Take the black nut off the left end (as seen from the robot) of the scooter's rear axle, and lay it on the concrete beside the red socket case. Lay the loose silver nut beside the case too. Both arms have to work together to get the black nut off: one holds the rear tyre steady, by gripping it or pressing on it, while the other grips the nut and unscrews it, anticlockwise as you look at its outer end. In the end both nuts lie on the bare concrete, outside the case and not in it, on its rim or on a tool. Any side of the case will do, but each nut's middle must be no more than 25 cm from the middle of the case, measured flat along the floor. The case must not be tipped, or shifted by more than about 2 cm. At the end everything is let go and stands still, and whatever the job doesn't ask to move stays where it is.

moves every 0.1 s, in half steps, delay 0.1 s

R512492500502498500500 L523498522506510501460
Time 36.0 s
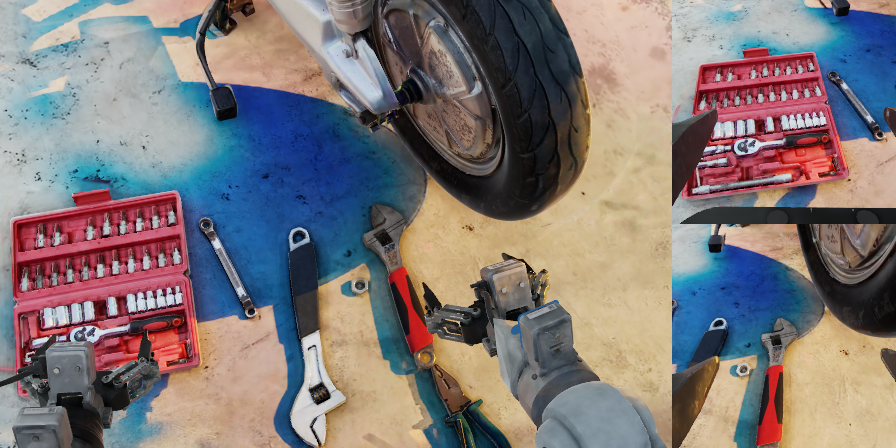C567 R538741337474559577594497534102e601686201 L435739318496555583600498506102e447689167

R524484500502496502500 L544498541512522502460
R520486501 L534500531508516501460e455502519
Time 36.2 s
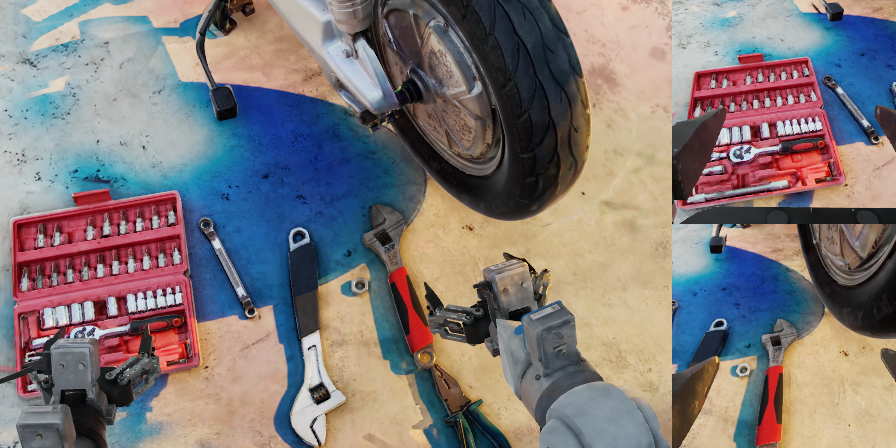C567 R539740337473559576594498535102e603685201 L438739321500552585600498501083e445689168

R520484501504498501500 L532504531508516501460e452502523
R522480499504496503500e538474502 L548500544512524502471
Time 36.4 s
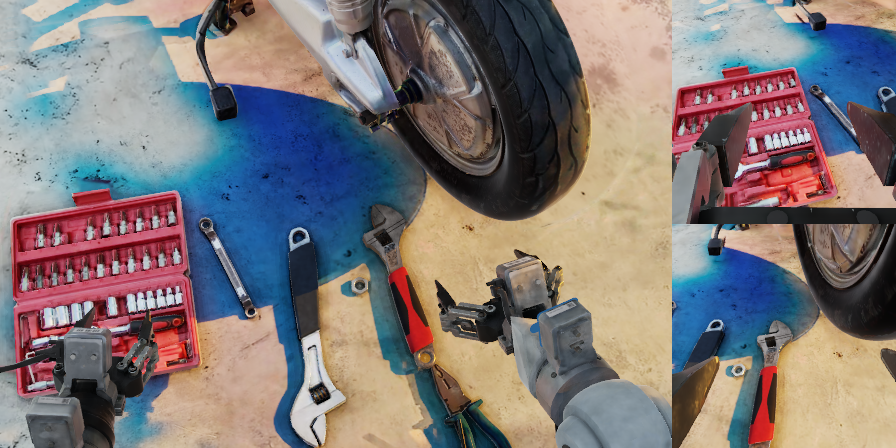C567 R541738337472558577593498535102e605683201 L442738324505550587600499495056e441690170

R530480501e544472503 L548502542512522502483
R534474503504496501500 L546502541512522502495
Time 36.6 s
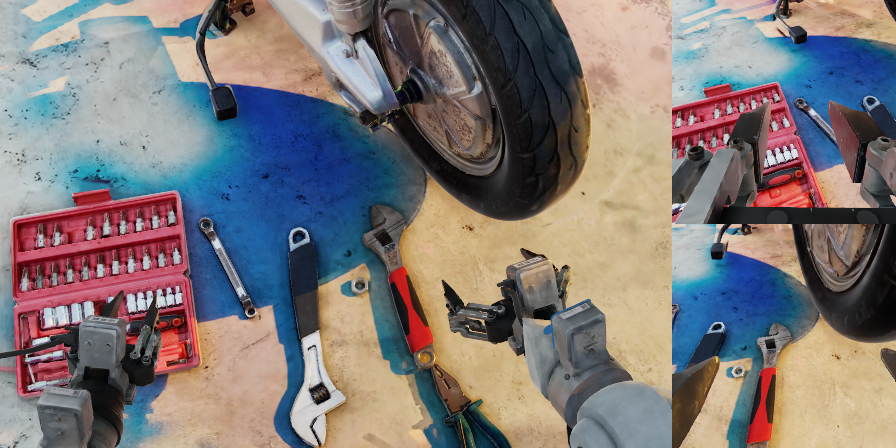C567 R544737337471557577593498537102e609681201 L446738329512545588599500487036e437690173

R534470503506494503500 L554502547512526502500
R536474503504494501500 L544502545512522504500
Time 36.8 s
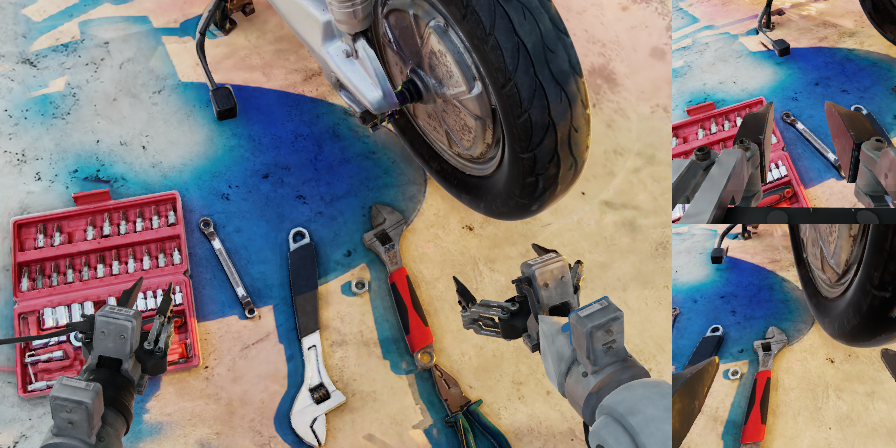C567 R547734338469556577592499538102e612678201 L452738333519541589598501479034e435691177

R535472507504494501500 L546502543512522504500
R537468510506494503500 L554502547512524502500
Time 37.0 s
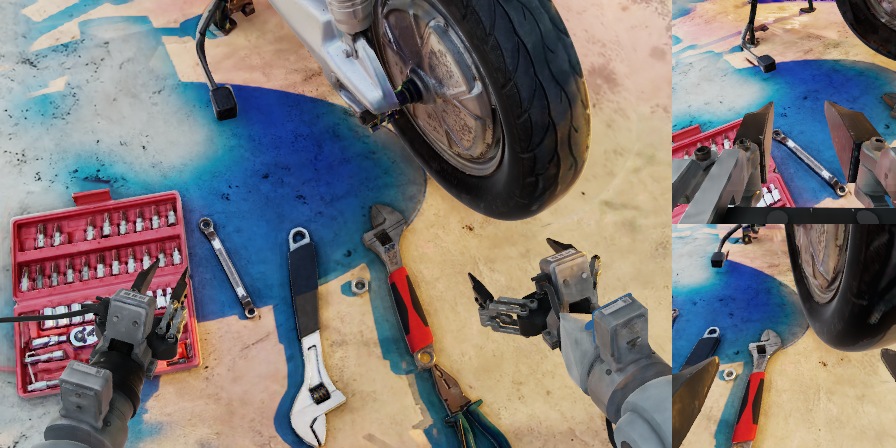C567 R550732338468555577592498540102e615676201 L455737336524538589596503473034e433693181

R537470510506496503500 L544502543512522502500
R537472510504494503500 L544502543512522502500
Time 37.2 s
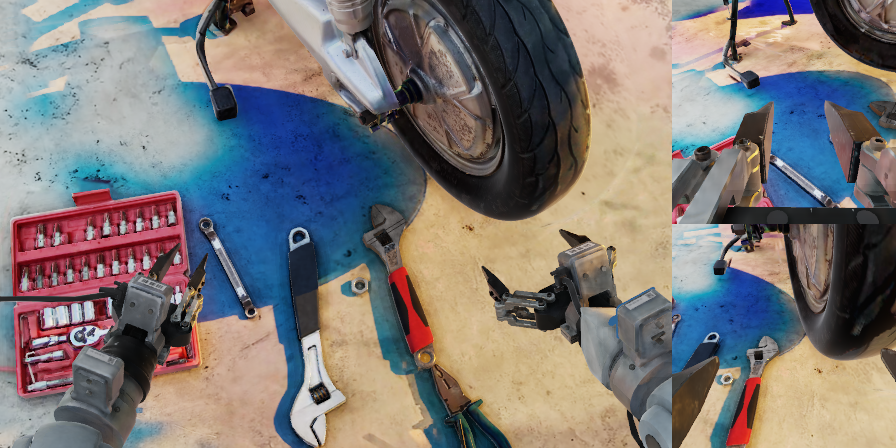C567 R554728339465552578591499542102e618673201 L461737342533533588593505464034e431694187

R538470514504494503500 L550504546512524504500
R540472516504496501500 L544502545512522504500
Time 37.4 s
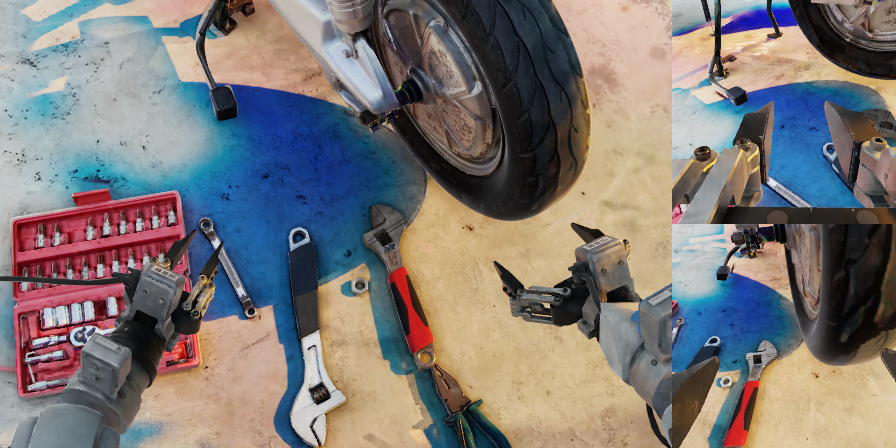C567 R555726339463551577590500544102e620671201 L465737345538531587591507458034e430695191

R536474518504496501500 L546502545512522502500
R535470522506494501500 L550504546512524502500
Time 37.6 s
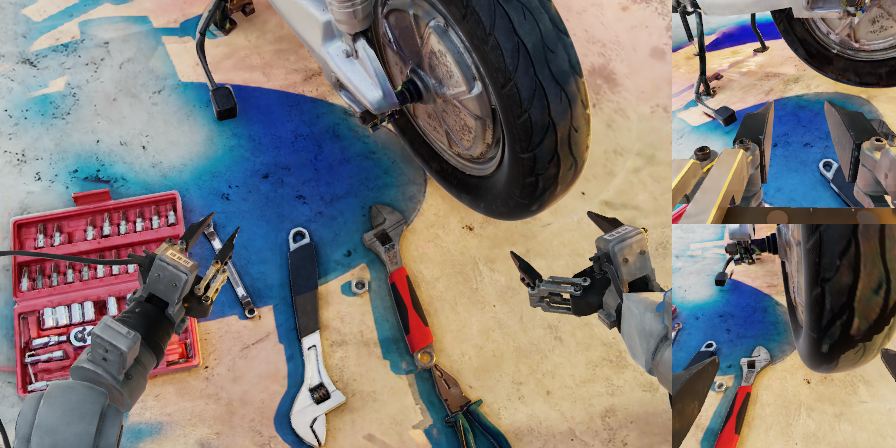C567 R560722342461549578589499546102e622669202 L471736350546526585586511450034e429696199

R533472521506494501500 L546502543512522502500
R531474521504496503500 L544504545512522504500
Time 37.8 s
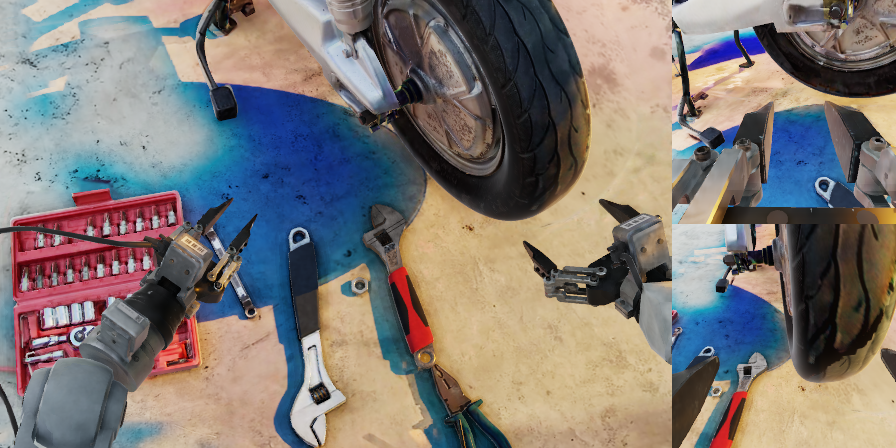C567 R563719344459547578588499548102e624667203 L476736355553522582581513443034e429697206

R531474525504496503500 L549506548512524504500
R527474524504496501500 L544502545510522502500
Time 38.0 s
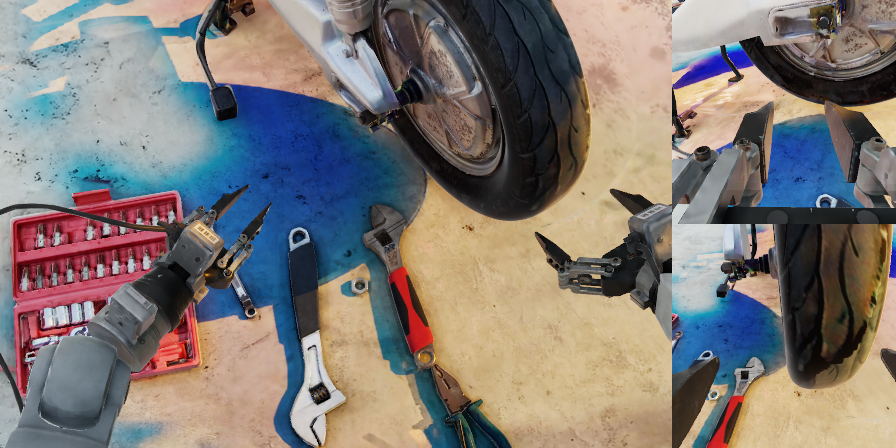C567 R566716346457546577587499549102e626666204 L481736359560519578576517438034e429697213

R525476524504496501500 L544504545510522502500
R519478523504496503500 L544506543512522502500
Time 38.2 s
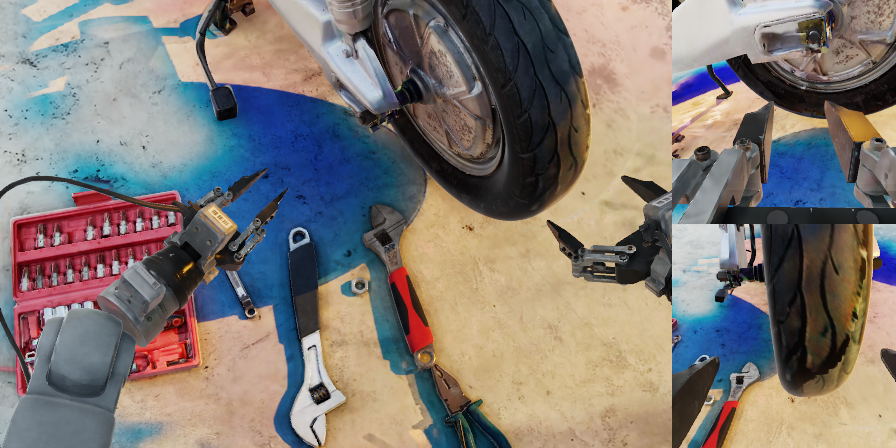C567 R568714348455545577586499551102e627665206 L485735364566516574571520432034e430697222

R519480523502496502500 L542504543512520504500
R512488514 L522508526506512503500e495484556
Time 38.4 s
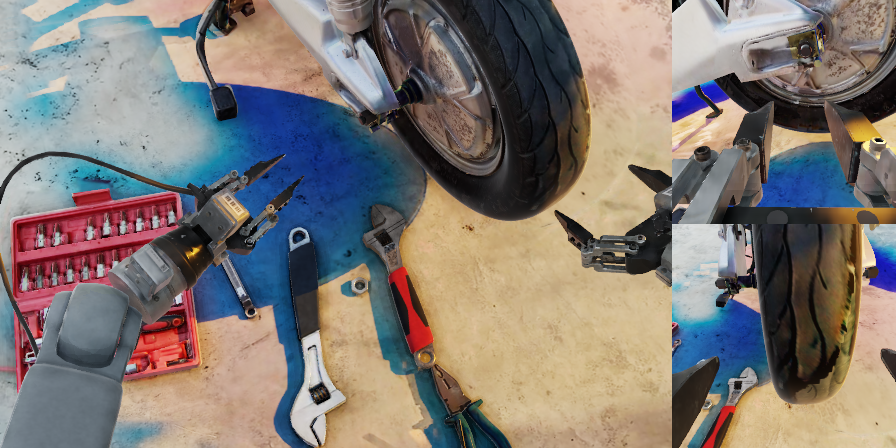C567 R570711350453544577585499552102e628665207 L490735368571513569565524428034e431696230

R511492510 L517506521504510503500e493484547
R507494507502498500500 L520508517504512503500
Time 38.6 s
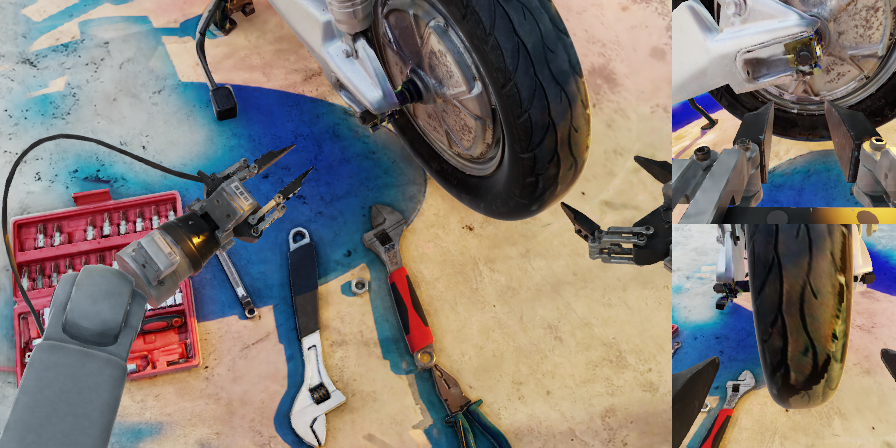C567 R571710351453543577585499553102e629664208 L493735370574511566562526426034e431695236

R507492509 L521502521504510501500
R507494507 L517502519504508501500
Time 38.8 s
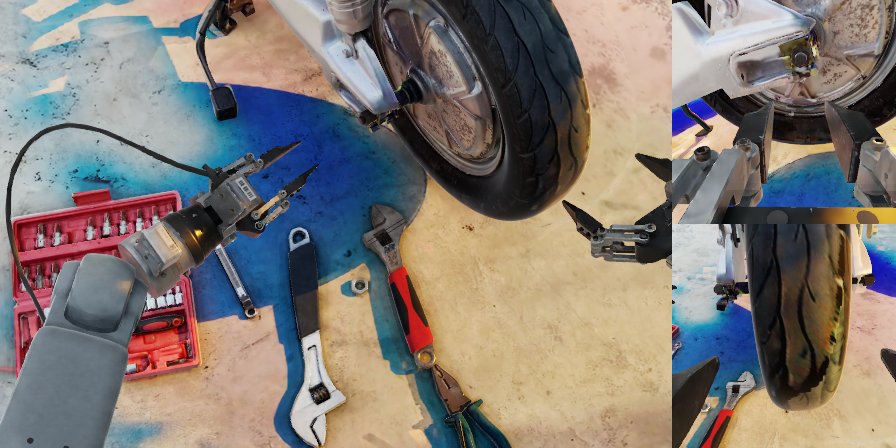C567 R571710352452543577585499553102e629664209 L495735372577511563559528424034e432693240

R505494507 L512504514504506501500
R503496505 L510504512502506500500
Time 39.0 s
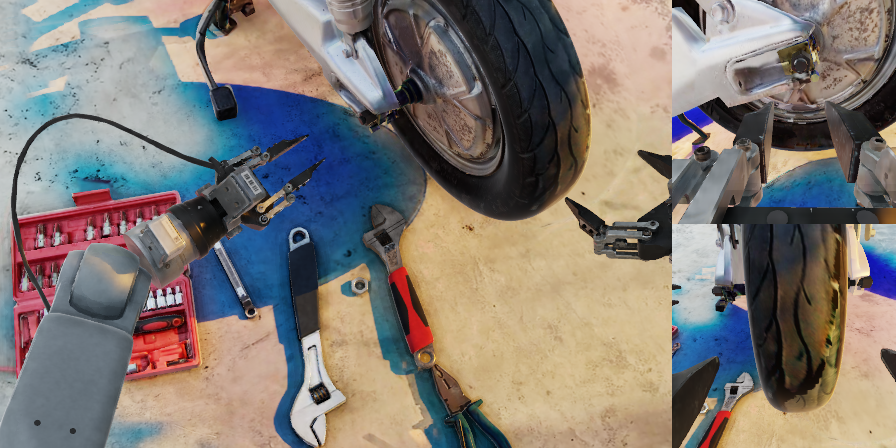C567 R572709353452543577585499553102e629664209 L496735374578510562557529423034e433692244

R503496505 L511504510502506502500e495484530
R503496505 L511502510502506502500e493484529
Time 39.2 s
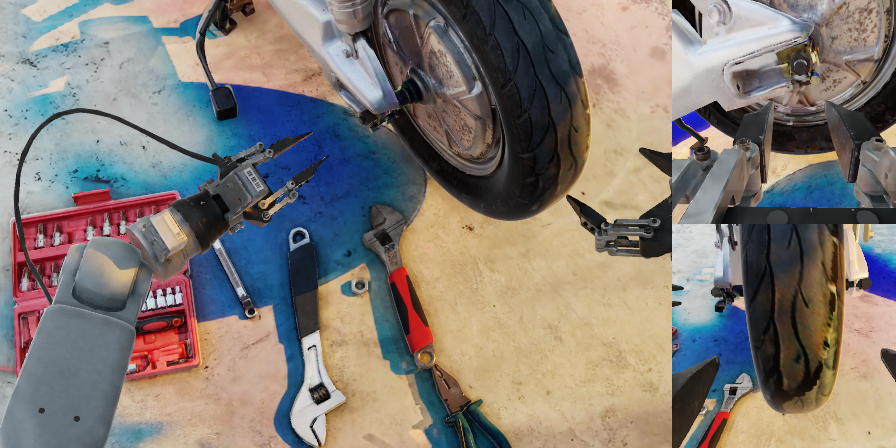C567 R572709353452543577585499553102e630664210 L498735375579509560556530422034e434691247

R505496505502498500500 L511502510502506502500
R503496505 L507502507
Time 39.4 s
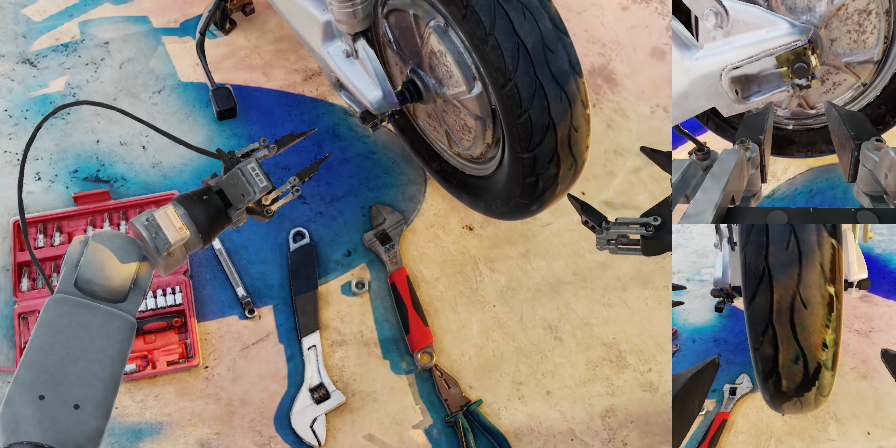C567 R572708353452542577584499554102e630664210 L499735376580509559554531421034e433690250

R504500503 L504502503
hold
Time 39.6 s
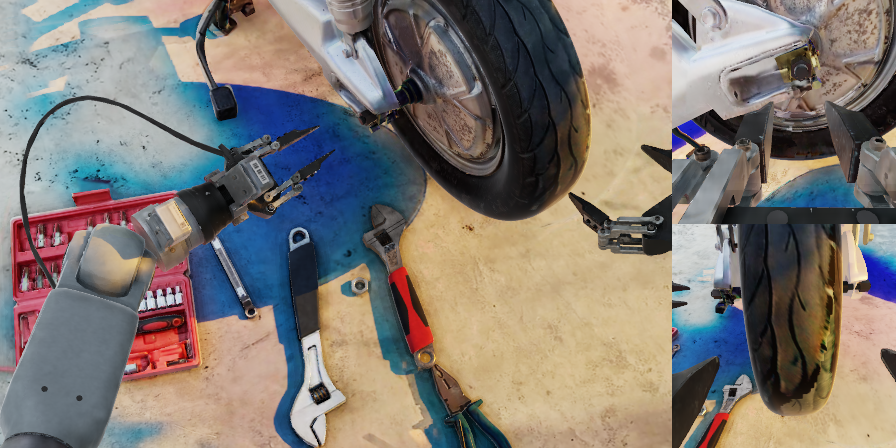C567 R573708354452542577584498554102e630664210 L499735377581509558553531421034e434689251

hold
hold
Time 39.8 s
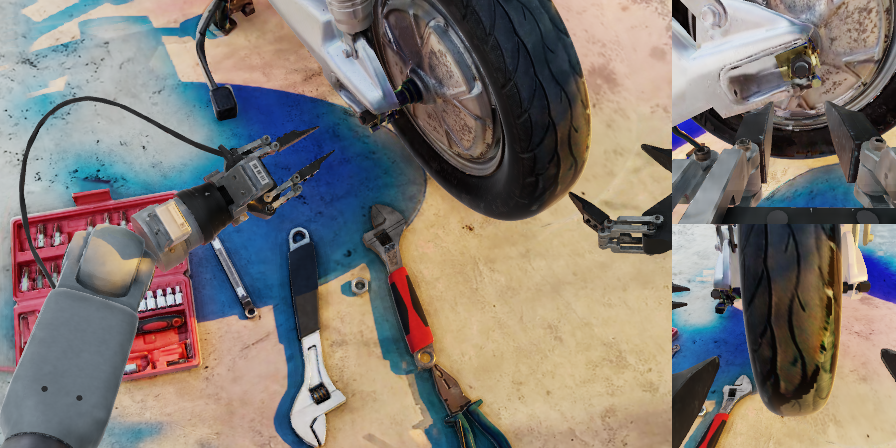C567 R573708354452542577584498554102e630664210 L499736377581509558553531421034e434689251

hold
R487504518 L521496509502498498500
R474510537 L539494520505496497500
R465518545 L555494525505498497500
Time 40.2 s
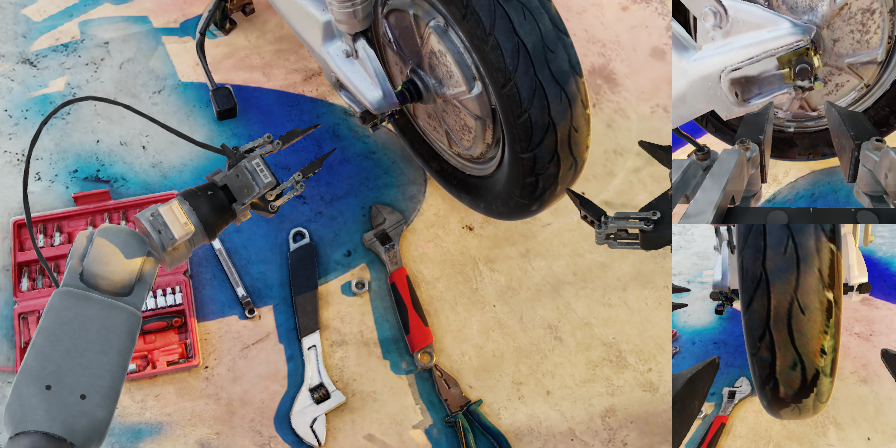C567 R571709356451542577584498554102e630665213 L501735378580508559554531422034e435689252

R467522544 L545498525503498496500
R479516529 L526500518
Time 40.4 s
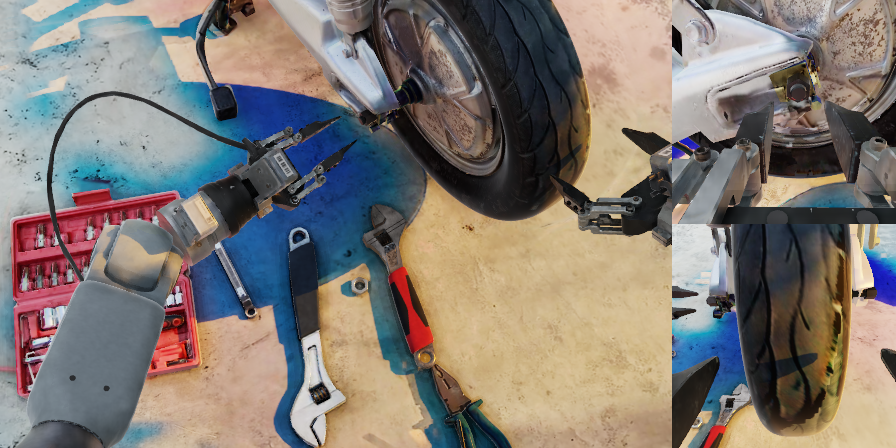C567 R568710360451542577584498554102e629668217 L507734380580506559555532423034e439689255

R484516524 L516504513
R484518524 L512504512e499488520
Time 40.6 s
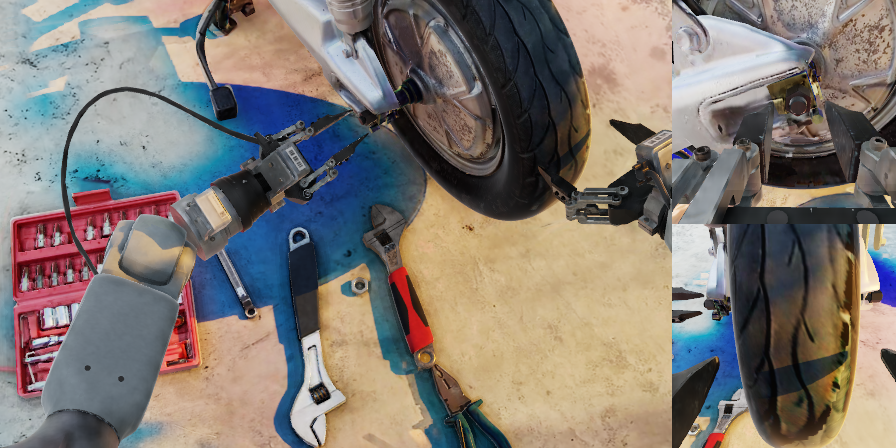C567 R566711363451542577584498554102e628669220 L509734381580505560556531423034e441689257

R485516522 L516500513e499486520
R489514519 L515504508
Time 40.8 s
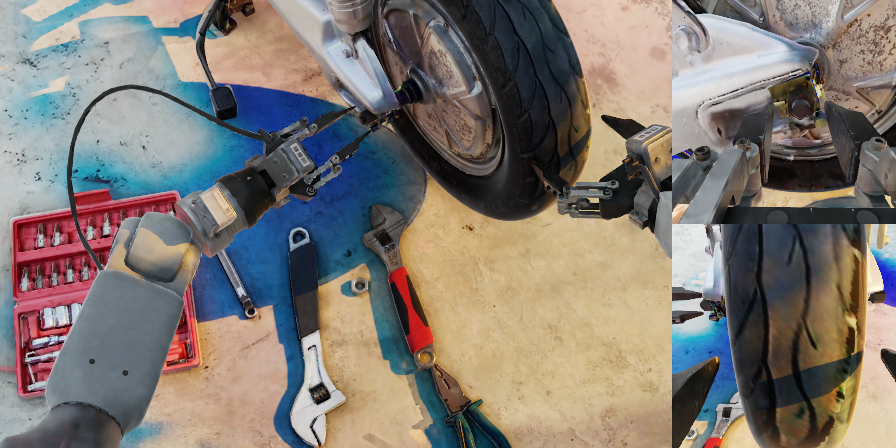C567 R564713366451542577584498554102e627671223 L511734383580505560556531423034e442687259

R492510511 L507504505
R493510509 L504500503
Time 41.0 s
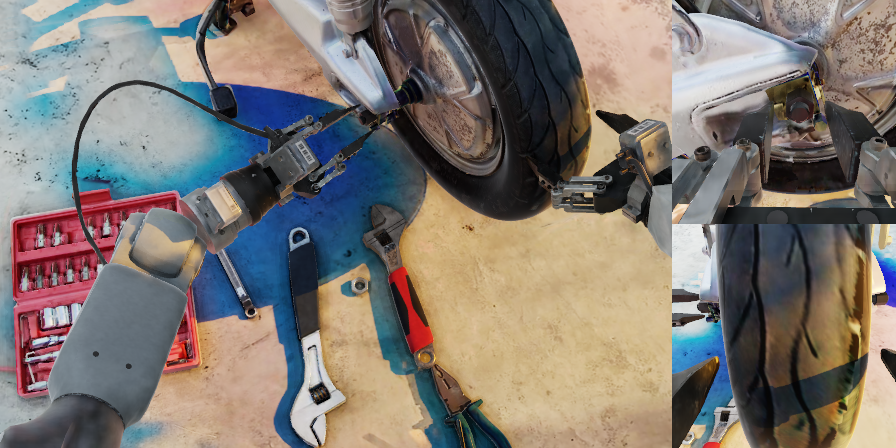C567 R563714367451542577584498554102e627672225 L512734384580505560556531423034e442686260

R492510511
R492510511
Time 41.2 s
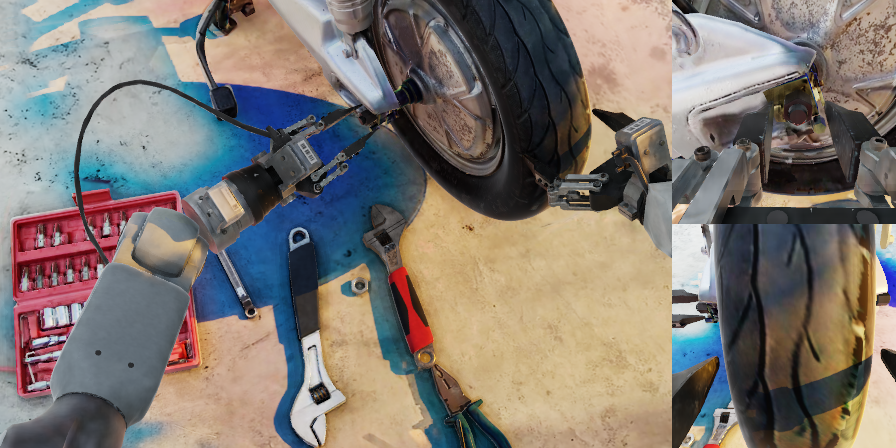C567 R563714368451542577584498554102e626673226 L513734384580505560556531423034e443686260

R492510511
R492510511 Le487494504
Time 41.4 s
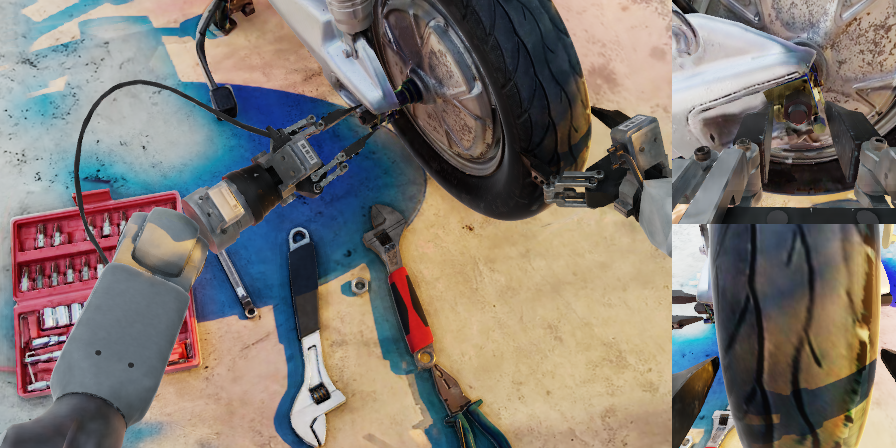C567 R562715369451542577584498554102e626674227 L513734384580505560556531423034e443686260

R495508505500500500479 Le487494504
R500504502498500500479
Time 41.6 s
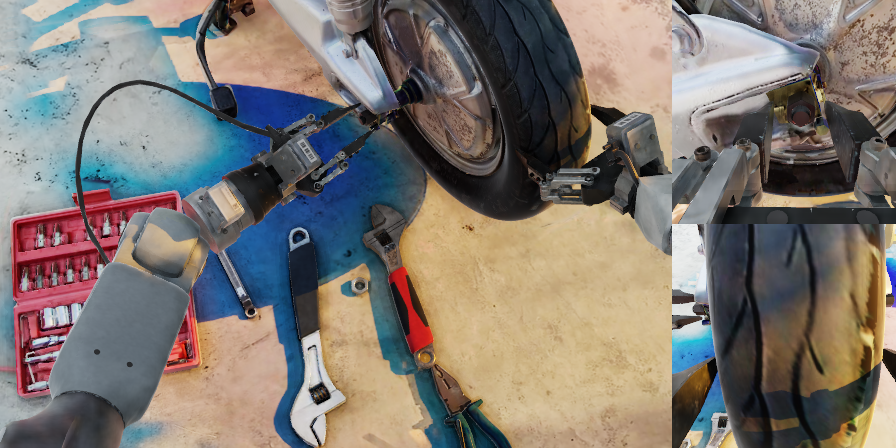C567 R561716370451542577584498554099e625674228 L513734384580505560556531423034e442686261

R500502500498500500485
R502502500500502500487
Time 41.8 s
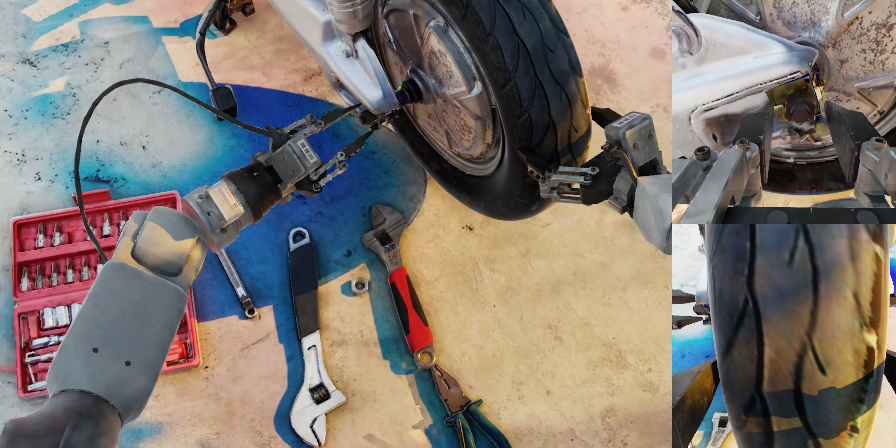C567 R561716370451542577584498555095e625675228 L512734384580506560555532423034e441686261

R502502500500502500487
R502502500500502500487
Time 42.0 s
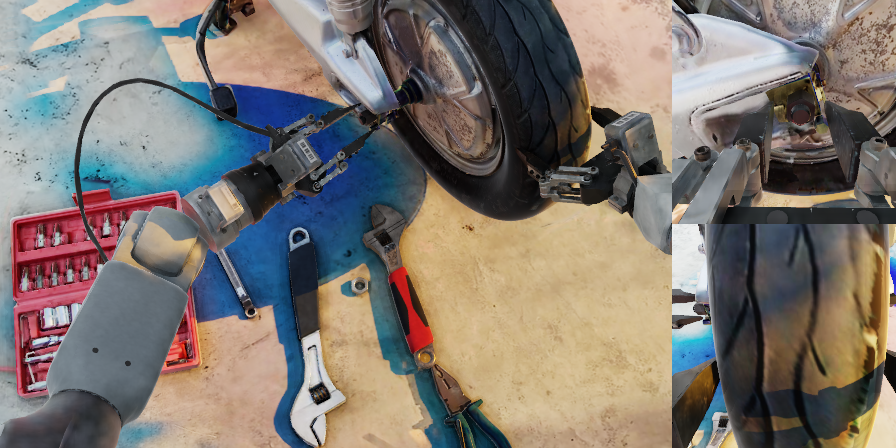C567 R561716370451542576584498555095e625675229 L512734384580505560556532423034e441686261

hold
hold
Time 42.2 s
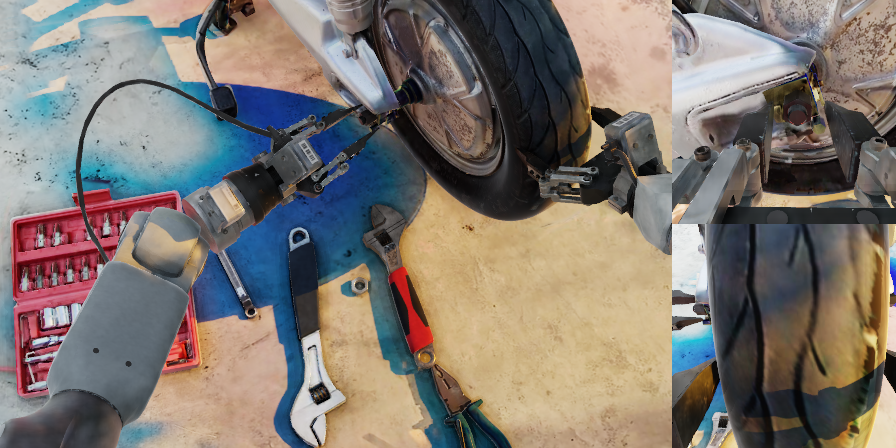C567 R561716370451542577584499554095e625675229 L513735384580505560556531423034e441686261

hold
hold
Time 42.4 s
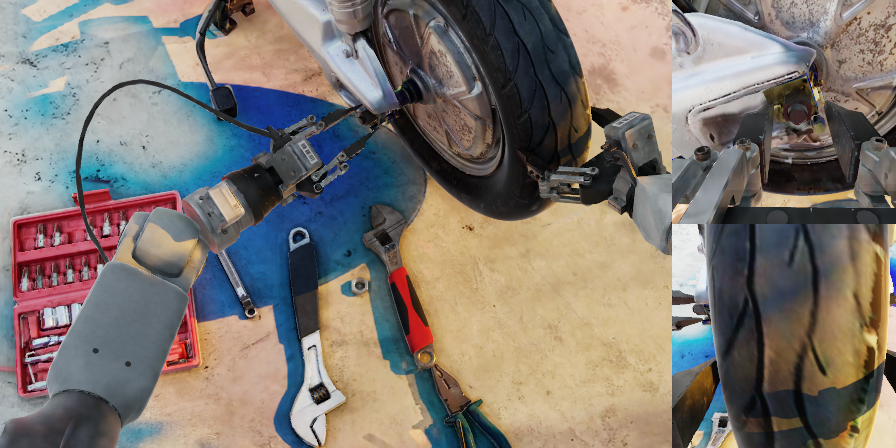C567 R561716370451542577584499554095e625675228 L513735384580505560556531423034e441686261

hold
L500500500500500500467
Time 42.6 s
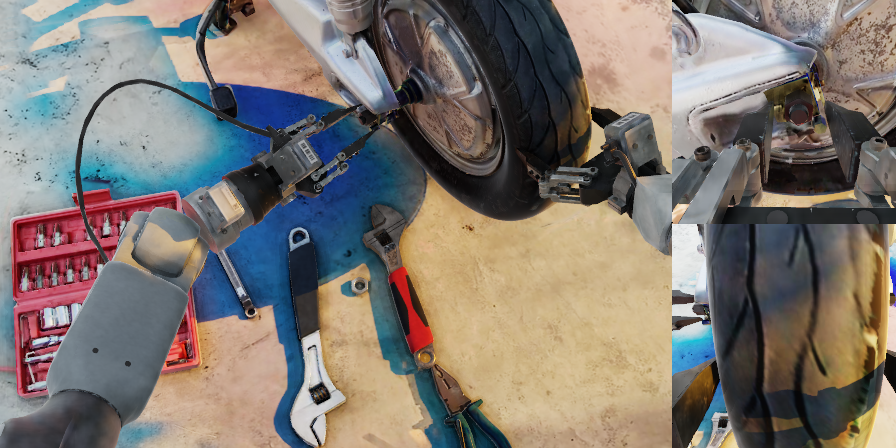C567 R561716370451542577584499554095e625675228 L513734384580505560556531423034e441686261

L500500500500500500467
L500500500500500500478
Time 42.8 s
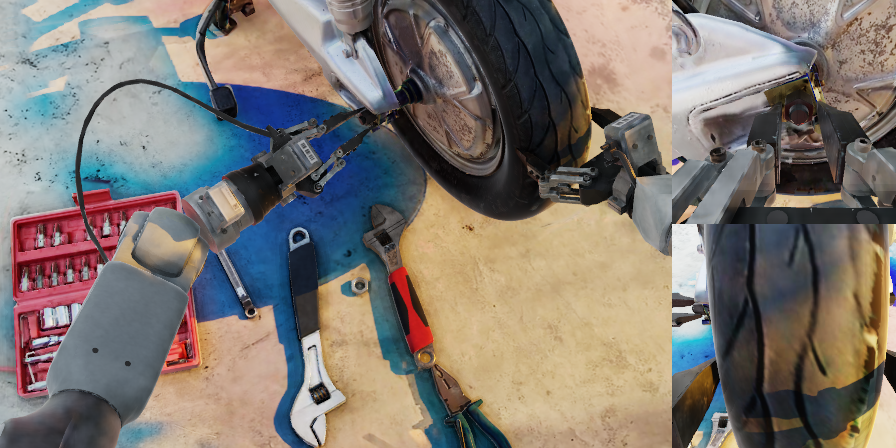C567 R561716370451542577584499554095e625675228 L513734384580505560556531423023e441686261

L500502500500500500484
L500500500500500500484
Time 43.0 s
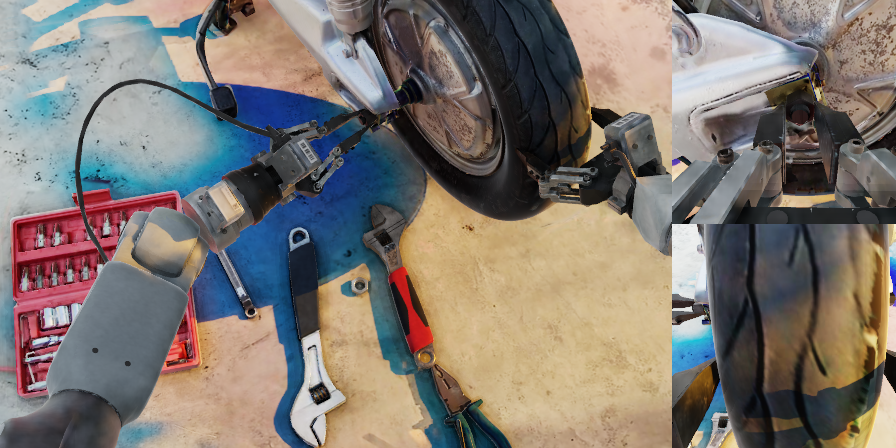C567 R561716370451542577584499554095e625675228 L512734384580505560556531423018e441686261

L500500500500500500484
L500500500493500495490
L500500500485498490490
L500500500480498485490
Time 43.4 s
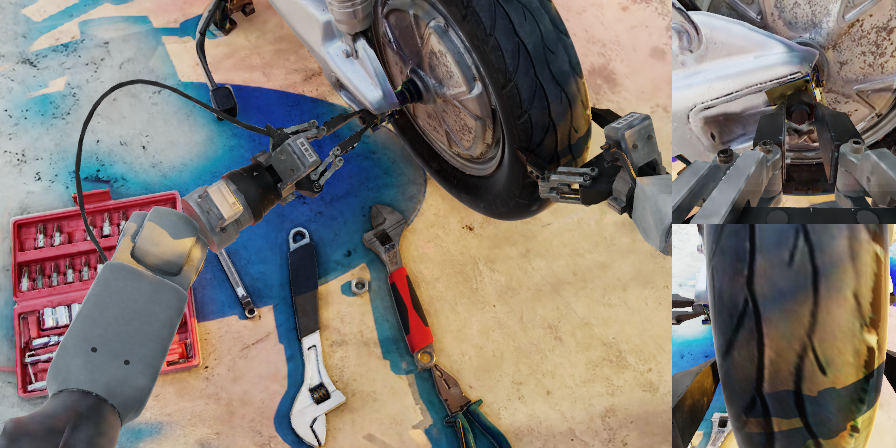C567 R561716370451542577584499554095e625675228 L512734384580505560556528422018e441686261

L500500500477496480490
L498500502471496477490
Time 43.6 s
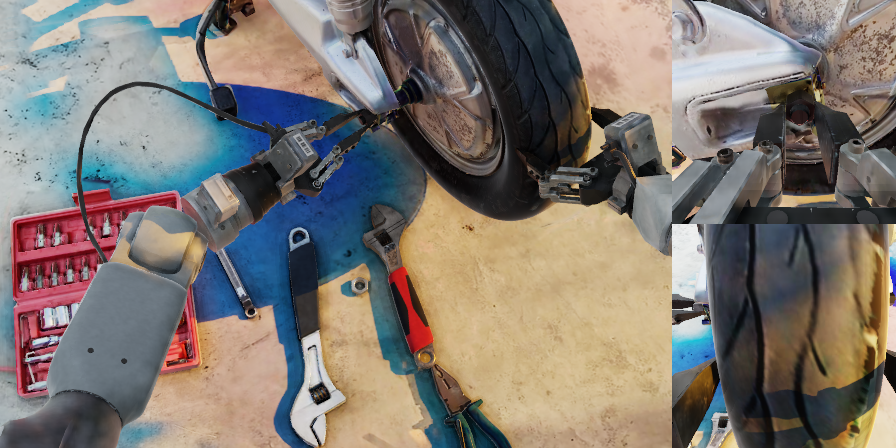C567 R561716370451542577584499554095e625675228 L512734384580506560558518421018e442686261

L498500502467496475490
L498500502467496475490
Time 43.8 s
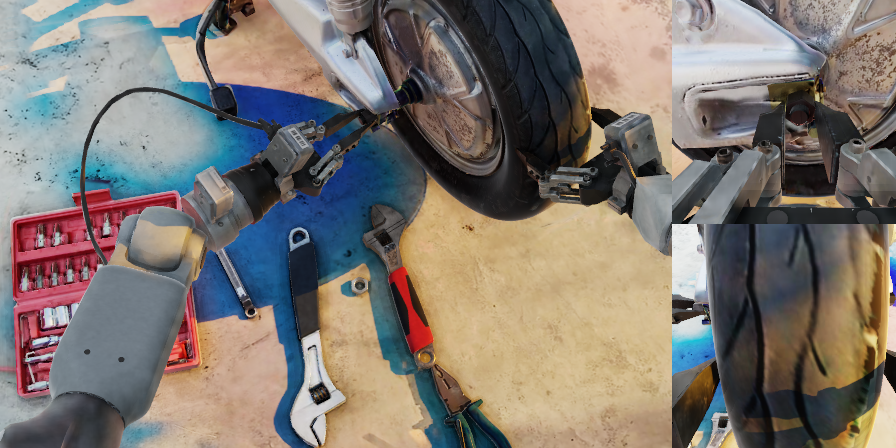C567 R561716370451542577584499554095e625675228 L512734384580506560560505420019e442686260

L498500502470496473490
L498500502470496473490e497498504
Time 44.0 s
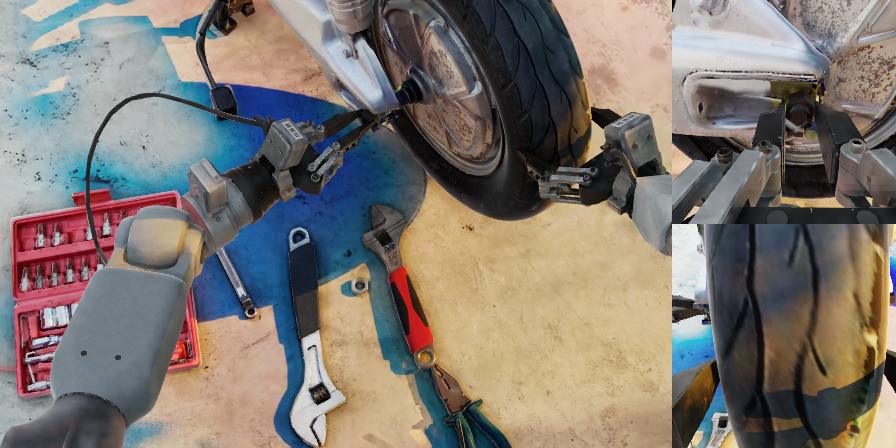C567 R561716370451542577584499554095e625675228 L512734384580505560560490421019e443687260

L498500502467496475490e494498501
L500500500469498477490
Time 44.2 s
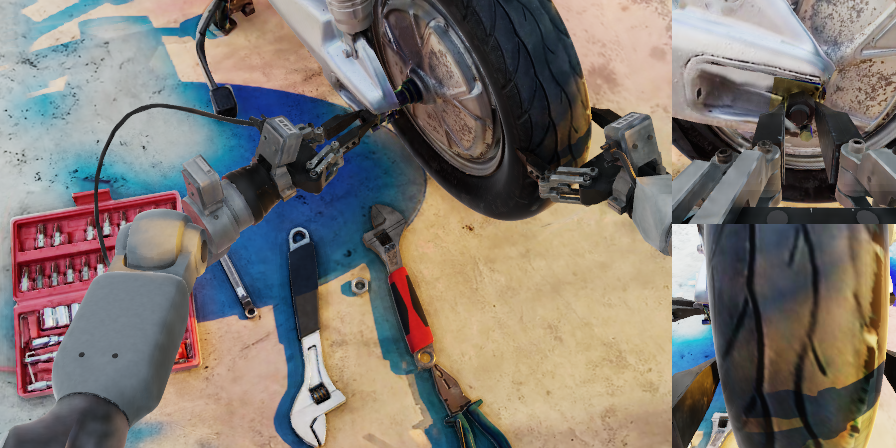C567 R561716370451542577584499554095e625675228 L512734385579504561560475424019e443687260

L500500502469496475490
L498500502467496475490
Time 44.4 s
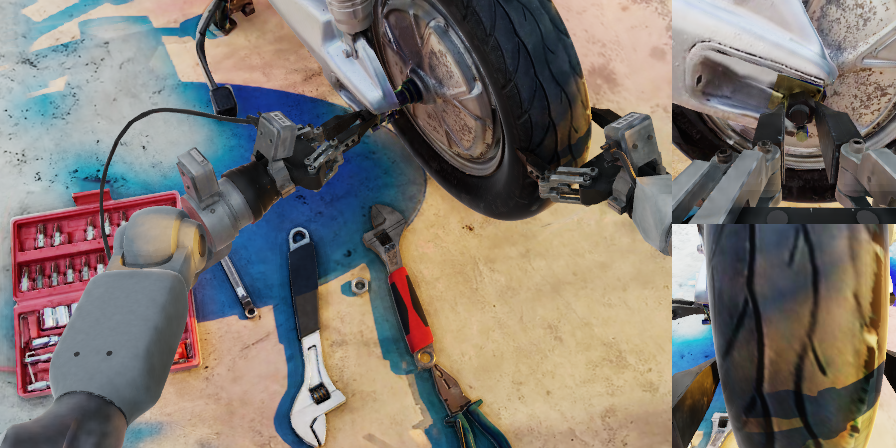C567 R561716370451542577584499554095e625675228 L512734385579505561558462428019e443686260

L498500502467496475490
L498500502467496475490
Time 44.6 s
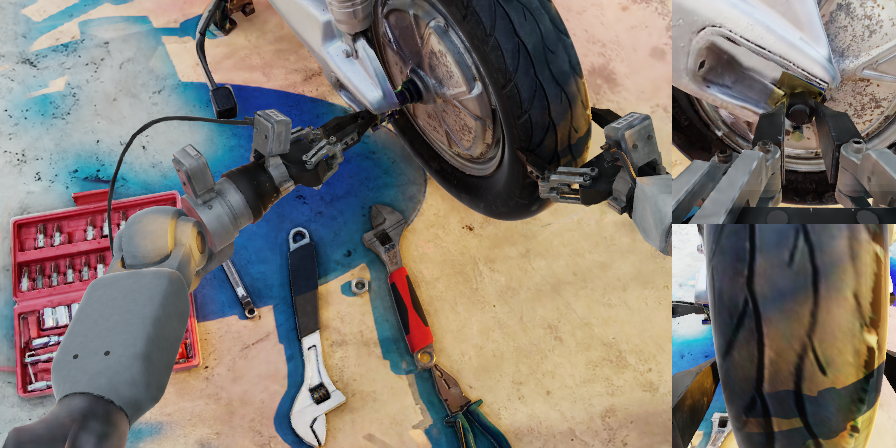C567 R561716370451542577584499554095e625675228 L512735385579505561554449434019e444687260

L498500502469496475490e496498501
L498498502469496475490e493498503
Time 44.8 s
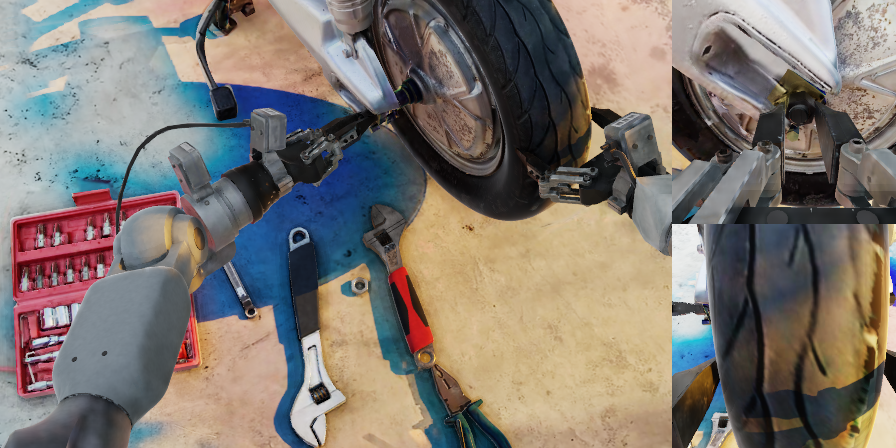C567 R561716370451542577584499554095e625675228 L512735385579505561550436441019e444687260

L500500502469498477490
L498500502469496475490
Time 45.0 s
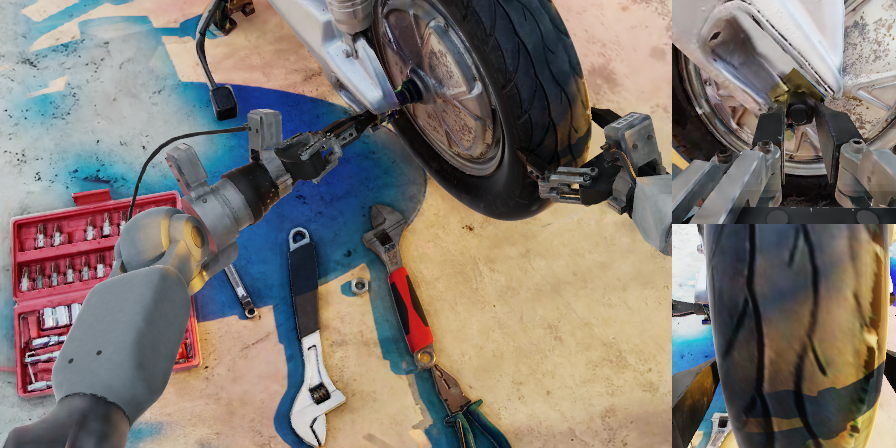C567 R561716370451542577584499554095e625675228 L512735385579505562544426450019e444687260

L498500502469496475490
L497498504467496475490
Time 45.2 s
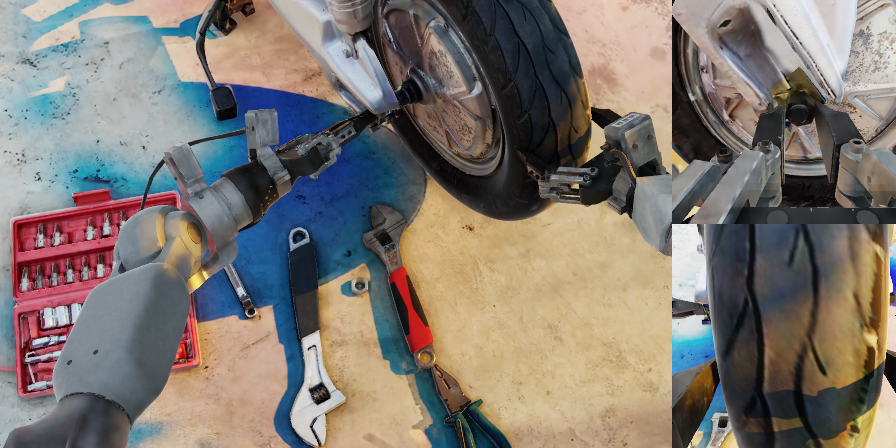C567 R561716370451542577584499554095e625675228 L511735385579505562538417459019e444687260

L499498504467496475490
L497498504469494475490
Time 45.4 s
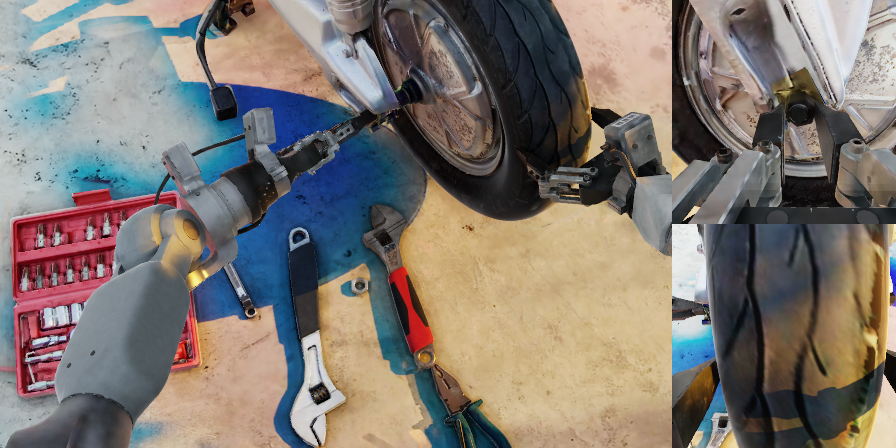C567 R561716370451542577584499554095e625675228 L511735385579505562532411467019e445687260

L497500504469494475490e496498501
L496500501471496475490e490496502
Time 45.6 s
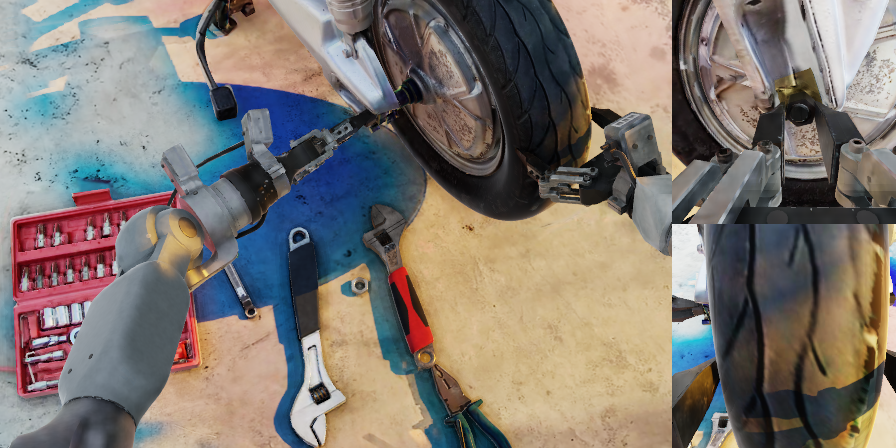C567 R561716370451542577584499554095e625675228 L511736385578505562521404481019e445688259

L494500499473498480490
L490500498476498482490
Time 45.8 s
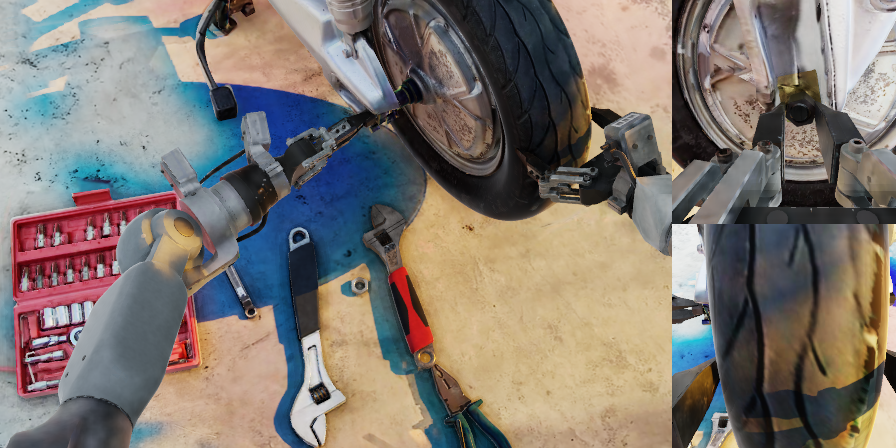C567 R561716370451542577584499554095e625675228 L511736385578505563513401492019e445687259

L484498496480496485490
L481498493489498490490
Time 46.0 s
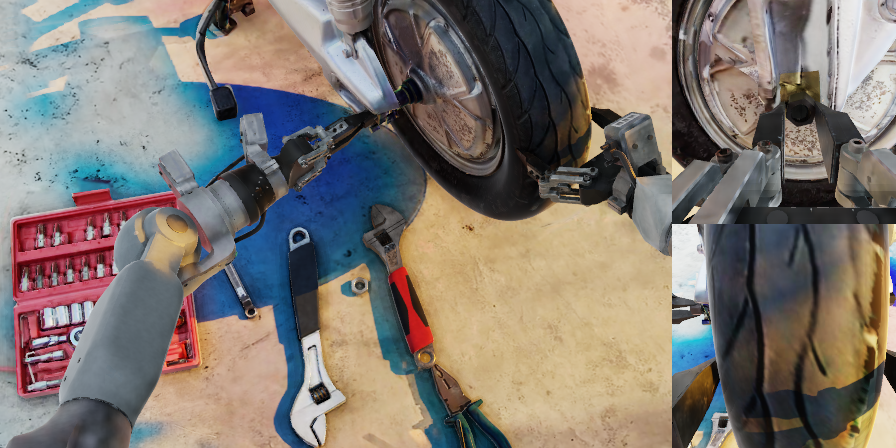C567 R561716370451542577584499554095e625675228 L510736384578506562509400498019e445688259

L477498490e463498490
L479500491e458494496
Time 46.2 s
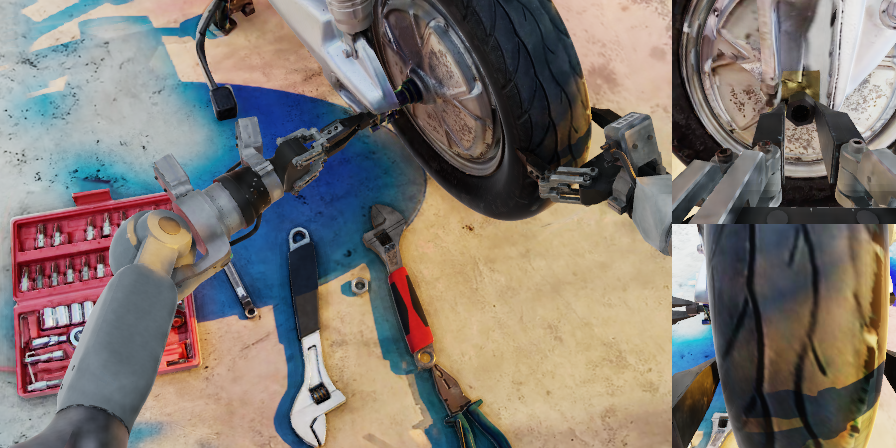C567 R561716370451542577584499554095e625675228 L508736384577505563504400503019e443688257

L492506487
L496500487
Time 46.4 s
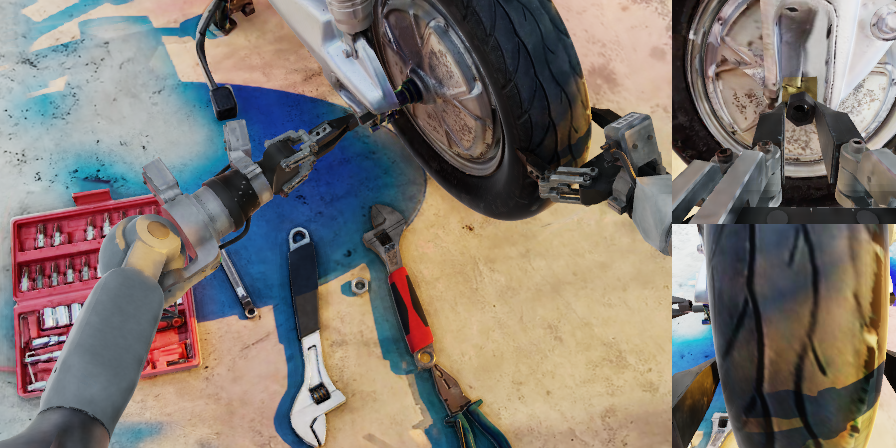C567 R561716370451542577584499554095e625675228 L506736383577505564504400503019e440688257

L491500491
L488504488e469494493
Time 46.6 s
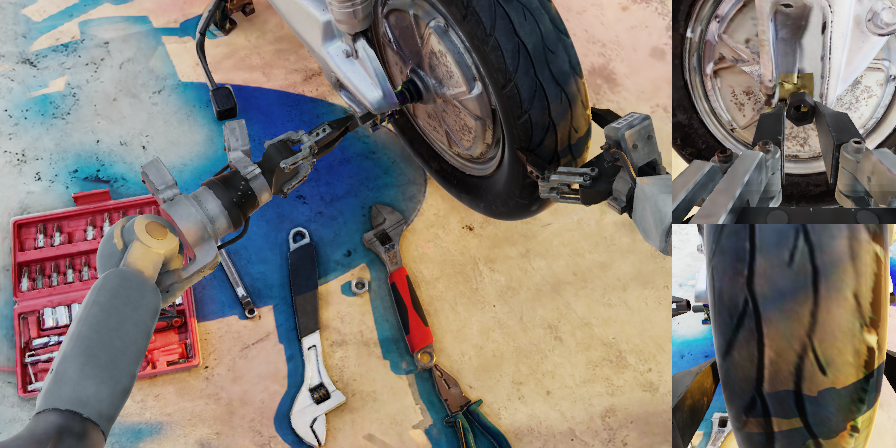C567 R561716370451542577584499554095e625675228 L505735382578505563505400502019e438688257

L491504491e468490499
L499506492
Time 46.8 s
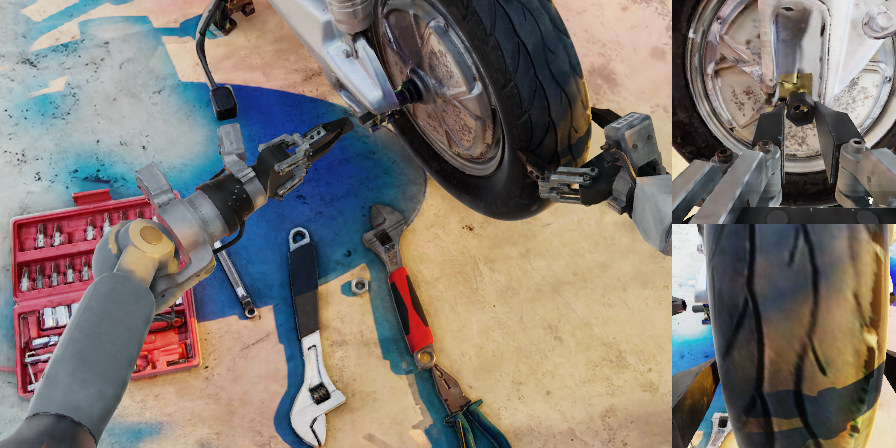C567 R561716370451542577584499554095e625675228 L503736381577505564504400503019e436687256

L505500497
hold
